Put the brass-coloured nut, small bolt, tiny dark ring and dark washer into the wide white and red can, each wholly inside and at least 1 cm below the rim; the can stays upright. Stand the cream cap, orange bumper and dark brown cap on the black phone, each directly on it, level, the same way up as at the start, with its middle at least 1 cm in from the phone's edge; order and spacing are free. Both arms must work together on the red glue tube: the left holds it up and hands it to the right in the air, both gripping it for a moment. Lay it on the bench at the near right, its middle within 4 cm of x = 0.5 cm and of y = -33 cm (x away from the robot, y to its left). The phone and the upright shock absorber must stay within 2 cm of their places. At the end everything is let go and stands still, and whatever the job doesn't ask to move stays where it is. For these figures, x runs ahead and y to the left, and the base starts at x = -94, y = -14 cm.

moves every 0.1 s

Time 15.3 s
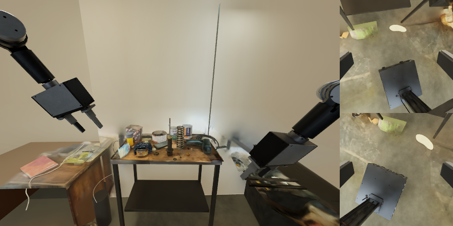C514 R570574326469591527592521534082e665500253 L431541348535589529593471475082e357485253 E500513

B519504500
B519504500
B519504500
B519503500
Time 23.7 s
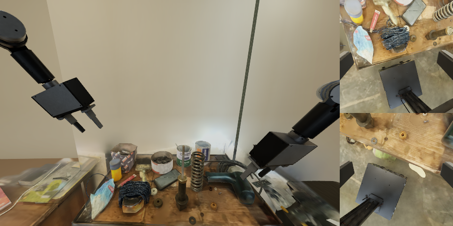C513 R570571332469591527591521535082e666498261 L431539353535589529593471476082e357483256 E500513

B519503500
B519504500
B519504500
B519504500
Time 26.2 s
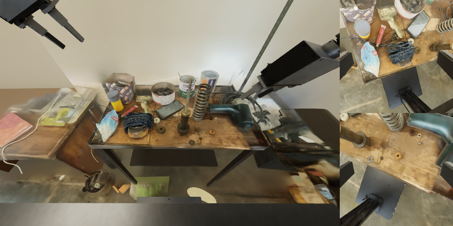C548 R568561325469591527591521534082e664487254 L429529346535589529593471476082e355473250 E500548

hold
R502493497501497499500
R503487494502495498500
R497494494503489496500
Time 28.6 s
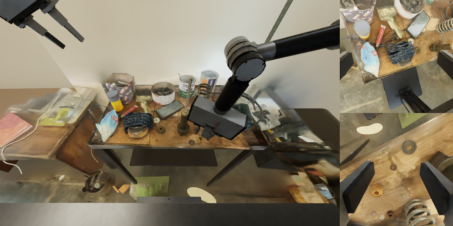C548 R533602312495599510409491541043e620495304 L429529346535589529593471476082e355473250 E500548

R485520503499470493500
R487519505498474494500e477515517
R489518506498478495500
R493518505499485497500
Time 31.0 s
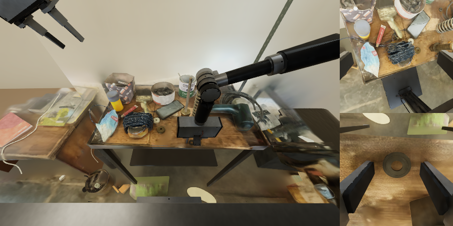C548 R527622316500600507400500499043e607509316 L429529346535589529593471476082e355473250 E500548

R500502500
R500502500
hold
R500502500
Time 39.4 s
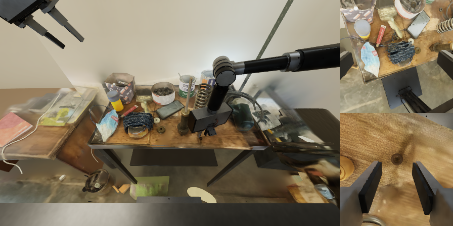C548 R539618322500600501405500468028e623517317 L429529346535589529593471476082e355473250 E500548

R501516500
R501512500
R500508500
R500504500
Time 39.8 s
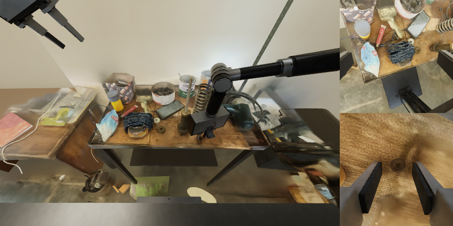C548 R539622322500600500405500468028e623519318 L429529346535589529593471476082e355473250 E500548

hold
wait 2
R500500499
R500500498
R500501499
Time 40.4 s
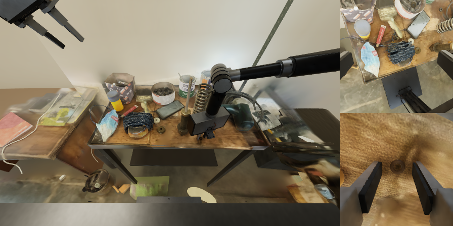C548 R539623322500600500405500469028e623519318 L429529346535589529593471476082e355473250 E500548

R500501499
R500501499
R500502499
R501502500
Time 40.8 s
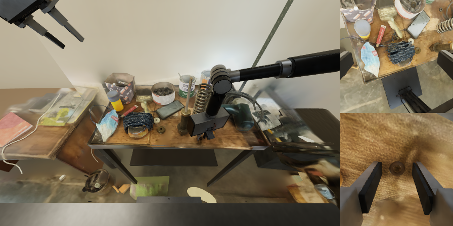C548 R539623322500600500405500469028e623520318 L429529346535589529593471476082e355473250 E500548

R501501500
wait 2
R500499500
R500498500
R501498500
hold
R500499500500500500481
R500499499500500500481
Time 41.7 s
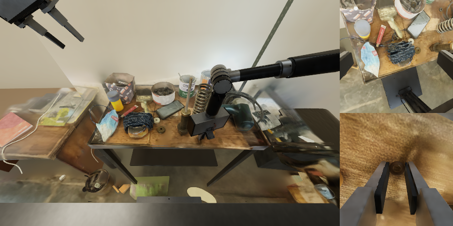C548 R539623322500600500405500469014e623520318 L429529346535589529593471476082e355473250 E500548

R500500499500500500495
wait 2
R500494500500500500504
R500489500
R500482500
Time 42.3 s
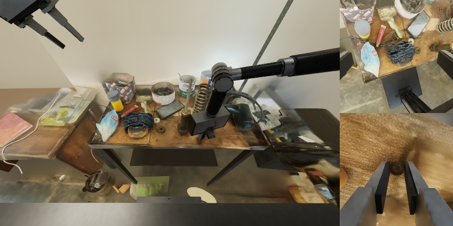C548 R539621321500600500405500469014e623519318 L429529346535589529593471476082e355473250 E500548

R500476500
R499485501
R499497501
hold
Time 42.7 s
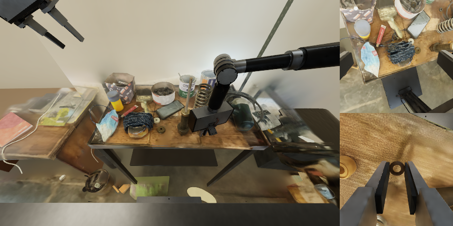C548 R539615321500600501405500469014e625516315 L429529346535589529593471476082e355473250 E500548

hold
R500488501500499503500
R500476502500498505500
R498461508500495511500
R496451512500493517500
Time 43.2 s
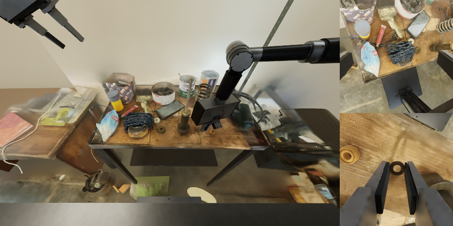C548 R538603323488599499408488462014e633515312 L429529346535589529593471476082e355473250 E500548

R494446519499495519500
R490443523497496520500
R484448529497498518500
R480453535497499515500
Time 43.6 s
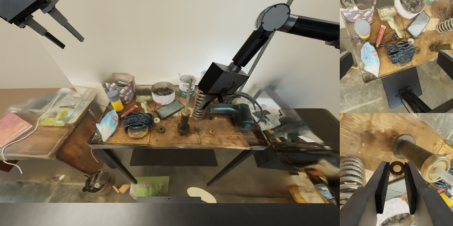C548 R532580334461592494417462458014e643519309 L429529346535589529593471476082e355473250 E500548

R474468539499499509500
R470481544502500504500
R467498546506500499500
R465513546510500494500
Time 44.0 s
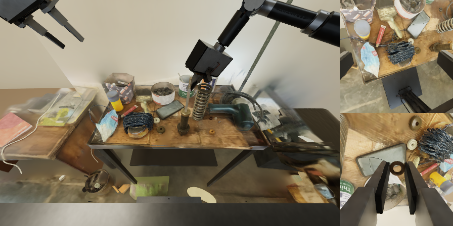C548 R521573352457590498419460457014e632520315 L429529346535589529593471476082e355473250 E500548

R466523544511499491500
R468527543512500490500
R470531542513501488500
R473533542513500487500
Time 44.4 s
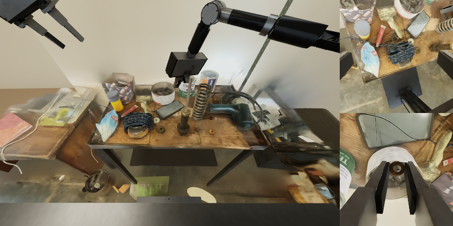C548 R507586374474595518414485451014e606519320 L429529346535589529593471476082e355473250 E500548

R476536542512500487500
R478537542512502487500
R483535536509502490500
R486534530507501492500
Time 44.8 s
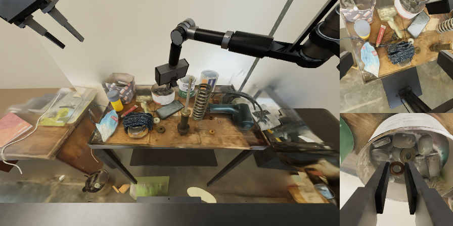C548 R499601392490593534412508453014e584524322 L429529346535589529593471476082e355473250 E500548

R492527519504500495500
R495520509502500498500
R497510504501500499514
R500502501500500499512e499506502
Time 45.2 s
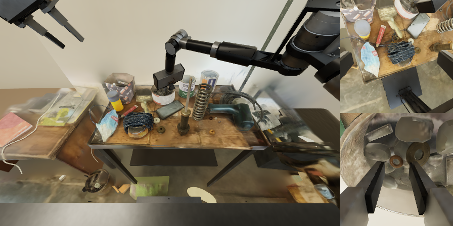C548 R497608397494592538413513453025e578529322 L429529346535589529593471476082e355473250 E500548

Re501505502
hold
hold
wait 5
R502489495500500500504
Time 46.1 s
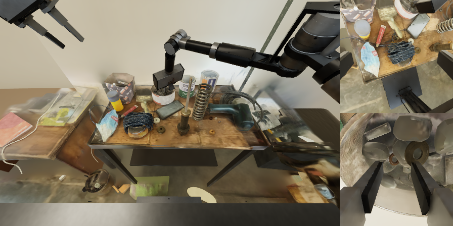C548 R497608397494592538413513453026e577531323 L429529346535589529593471476082e355473250 E500548

R503478490
R509465483499499500500
R516456477498499499500
R523453473498499499500
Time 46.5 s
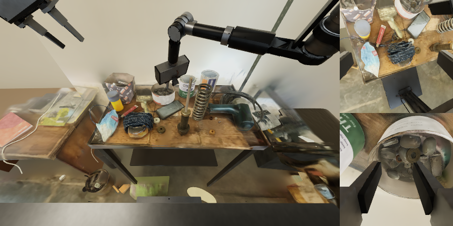C548 R503593387495594535414513451029e586520320 L429529346535589529593471476082e355473250 E500548

R527453471497499499500
R531456468497499499500
R534459466497499499500
R537464465497499499500
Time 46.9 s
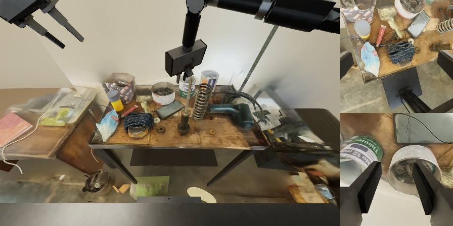C548 R514578374496595530415512449029e599509316 L429529346535589529593471476082e355473250 E500548

R538467463496499499500
R540472462495499500500
R542477461496499500500
R543490461495499500500
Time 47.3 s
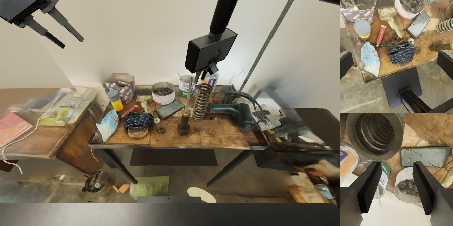C548 R534566355496598522416509446029e619502309 L429529346535589529593471476082e355473250 E500548

R544500462494500501500
R543518470494501500500
R541533477494501500500
R538545487494501500500e539528499
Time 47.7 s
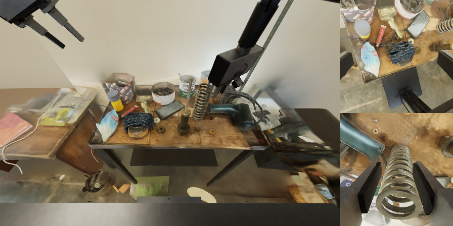C548 R550573343496599514416504446029e636504304 L429529346535589529593471476082e355473250 E500548

R536551497495501500500e534532501
R532554502495501501500
R529554505496501500500
R523553506
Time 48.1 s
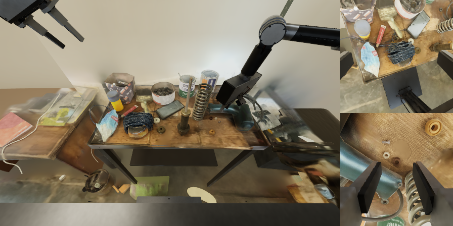C548 R564598344496600507415501447029e649518305 L429529346535589529593471476082e355473250 E500548

R518550505498501500500
R511537503
R505526502
R501513500
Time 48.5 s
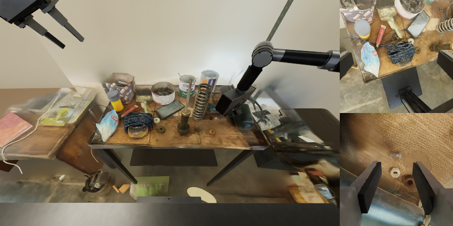C548 R568613346496600506415500448029e652525306 L429529346535589529593471476082e355473250 E500548

R500502499
hold
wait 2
R500507503
R500515505
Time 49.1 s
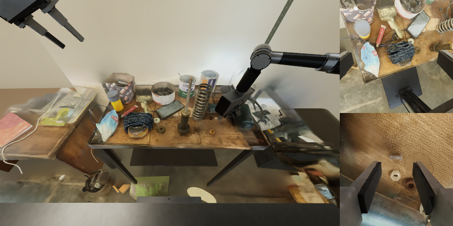C548 R568615346496600506415500448029e652527307 L429529346535589529593471476082e355473250 E500548

R500518503
R500517501
R500512500
R500508500
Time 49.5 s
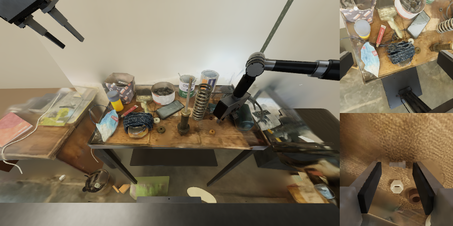C548 R568621347496600506415500447029e651529308 L429529346535589529593471476082e355473250 E500548

R500504500
hold
hold
hold
R500500500500501499500
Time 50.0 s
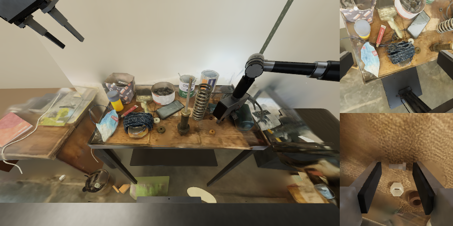C548 R568622347496600506415500448029e651530308 L429529346535589529593471476082e355473250 E500548

R500500499
R500500499
R501501499
R501502500
R500502500
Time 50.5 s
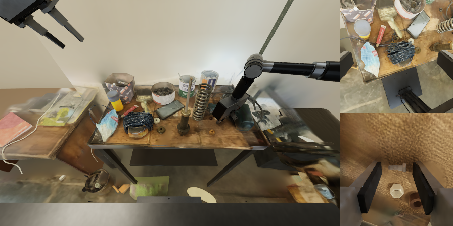C548 R568623347497600506415500448029e651530308 L429529346535589529593471476082e355473250 E500548

R500502499
hold
R500501500
R500502500
R500500500
R500500500
hold
R500499499
R501498499
hold
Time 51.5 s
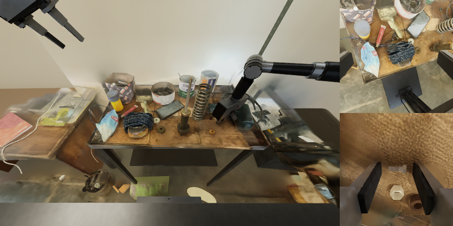C548 R568623347497600506415500448029e651530308 L429529346535589529593472476082e355473250 E500548

R500500500500500500480
R500500500500500500480
R500500500500500500495
R500500500500500500495
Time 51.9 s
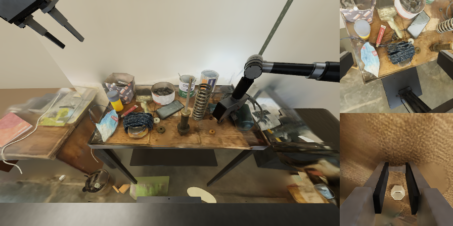C548 R569623347497600506415500448016e651530308 L429529346535589529593472476082e355473250 E500548

R500500500500500500495
R500494500500500500505
R501489499
R500482499
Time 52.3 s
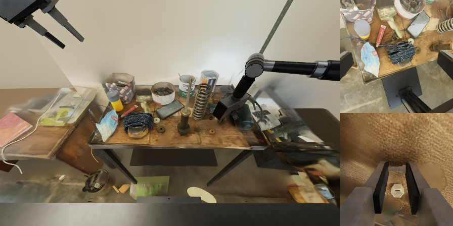C548 R569622347497600506414500448016e651529308 L429529346535589529593471476082e355473250 E500548

R500476499
R500485500
R500496501
hold
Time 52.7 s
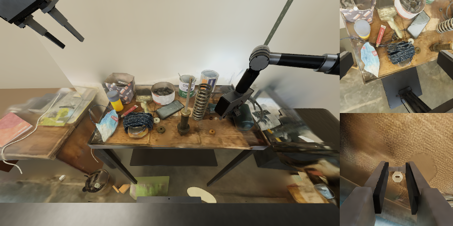C548 R569615347497600506414500448016e652526306 L429529346535589529593471476082e355473250 E500548

hold
R500488498500500501500
R500476496500500503500
R495464503499500506500
R490456509498501508500
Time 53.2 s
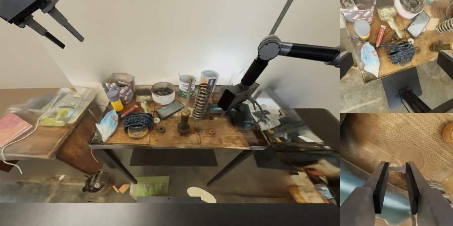C548 R567604346491599504415494448016e652524305 L429529346535589529593471476082e355473250 E500548

R483456525498502507500
R478458538497502505500
R471465543497503503500
R467471545498503502500
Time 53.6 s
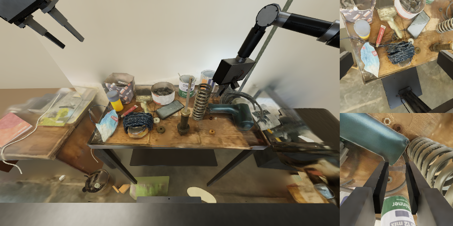C548 R558587363484599501413486453016e641521311 L429529346535589529593471476082e355473250 E500548

R461479544499503501500e448505527
R455486541500503501500e442508526
R449497535501504501500
R444506530503504501500
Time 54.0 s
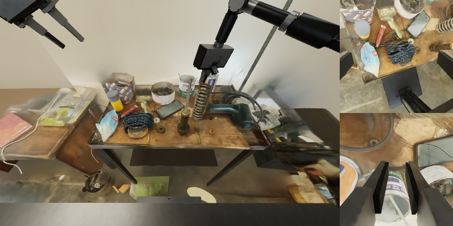C548 R541582378483599502411486457016e620523320 L429529346535589529593471476082e355473250 E500548

R442513524504504501500
R443517519505504500500
R443521516507504500500
R442523514508504501500
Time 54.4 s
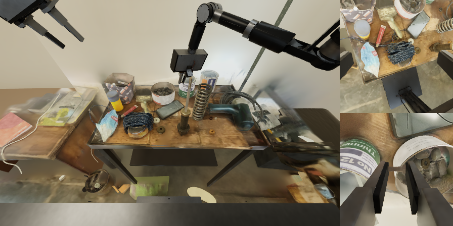C548 R513590389482597514408488462016e596527324 L429529346535589529593471476082e355473250 E500548

R445526513509505502500
R445527512510505502500
R453528511509503501500
R461528510508503502500
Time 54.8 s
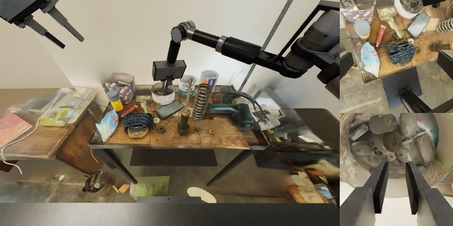C548 R491602395480594529406490467016e580532324 L429529346535589529593471476082e355473250 E500548

R475524506504502501500
R488519505
R495509503501500500514
R499502500501500500512
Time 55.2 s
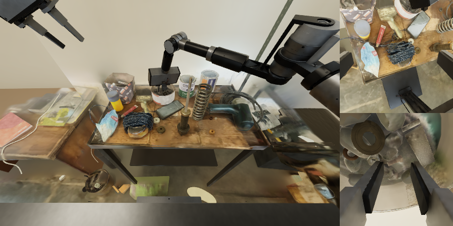C548 R486609396480593532406491468027e575537323 L429529346535589529593471476082e355473250 E500548

hold
hold
hold
hold
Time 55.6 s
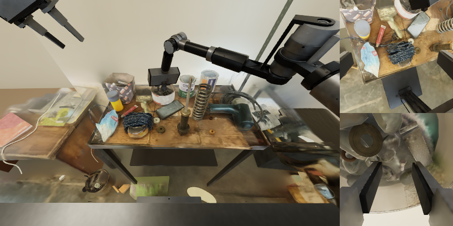C548 R486609396480593532406491468028e576536324 L429529346535589529593471476082e355473250 E500548

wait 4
R506490497499500500495
R512480493499501501495
R529473491497502501500
R542469488495502501500
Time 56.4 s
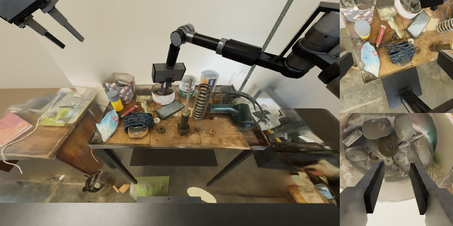C548 R495601392480594528405489469024e585531324 L429529346535589529593471476082e355473250 E500548

R552469491494504502500
R557472491493504502500
R559473491493504502500
R559474491494504502500
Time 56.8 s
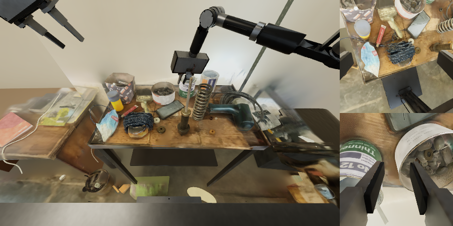C548 R519589388479596519404484477024e608525322 L429529346535589529593471476082e355473250 E500548

R559477488496504502500
R560479485496504502500
R558487476499505501500
R554494468503505501500
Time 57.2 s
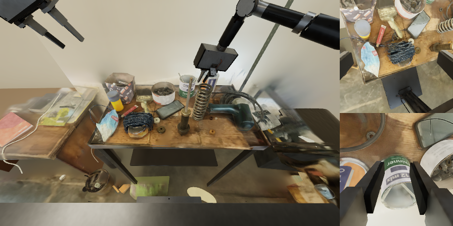C548 R544582378478596517403481483024e632521315 L429529346535589529593471476082e355473250 E500548

R547504460506504500500
R543513456508505499500e557488460
R537522453509505498500e548488461
R532528453510506496500
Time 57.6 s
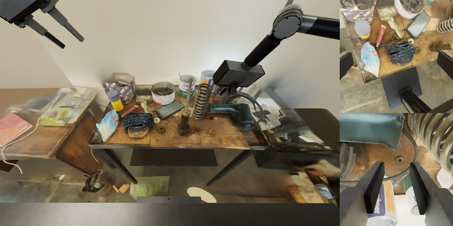C548 R560589359482593531402484489024e653516301 L429529346535589529593471476082e355473250 E500548

R522539457509506493500
R515547462509506491500
R507549477507505491500
R502549489505504492500e467492522
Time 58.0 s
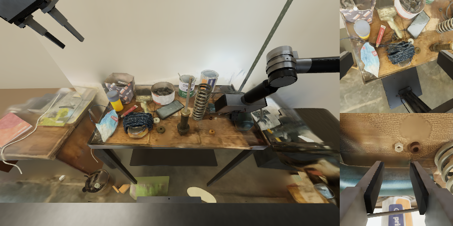C548 R566609347496590544400497498024e653514299 L429529346535589529593471476082e355473250 E500548

R499537497502502495500e474494517
R500525503
R500512503
R500503500
